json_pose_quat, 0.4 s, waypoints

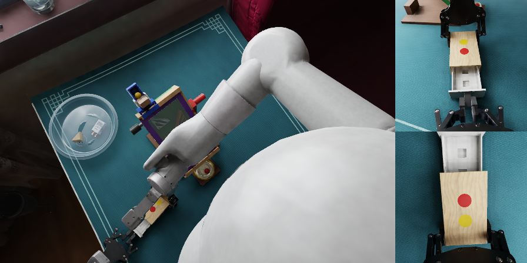R 201 136 21, -8 23 -97, 95 31 0, 58. L 153 284 22, 27 -82 -51, -95 -32 0, 10. Camera 124 56 916, 22 -14 -97, -52 -86 0
{"right": {"position": [0.201, 0.136, 0.021], "rotation": [0.100, -0.581, -0.805, -0.071], "gripper": 0.058}, "left": {"position": [0.153, 0.284, 0.022], "rotation": [0.289, 0.704, -0.508, 0.402], "gripper": 0.010}}

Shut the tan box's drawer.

{"right": {"position": [0.203, 0.136, 0.021], "rotation": [0.101, -0.582, -0.803, -0.071], "gripper": 0.048}, "left": {"position": [0.163, 0.257, 0.023], "rotation": [0.291, 0.703, -0.506, 0.407], "gripper": 0.000}}
